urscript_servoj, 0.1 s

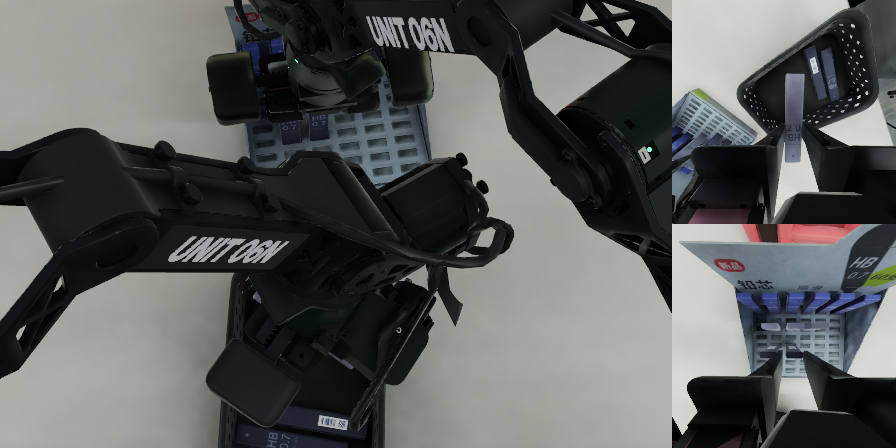R joints 34 146 101 -28 9 28, 431 -12 105, 31 4 -95, 14 -99 0, 24. L joints -60 129 73 -37 -10 65, 216 4 130, 14 11 -98, -82 57 -6, 17. Camera -13 -13 838, 40 -2 -92, -2 -100 1
servoj([0.6003, 2.5485, 1.7617, -0.4902, 0.1611, 0.4802]) # right
rq_move(177) # right
servoj([-1.0446, 2.2533, 1.2730, -0.6380, -0.1730, 1.1390]) # left
rq_move(200) # left

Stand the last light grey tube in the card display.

servoj([0.6013, 2.5038, 1.7451, -0.5206, 0.1536, 0.4766]) # right
servoj([-1.0604, 2.3178, 1.4118, -0.7439, -0.3156, 1.2080]) # left
rq_move(255) # left
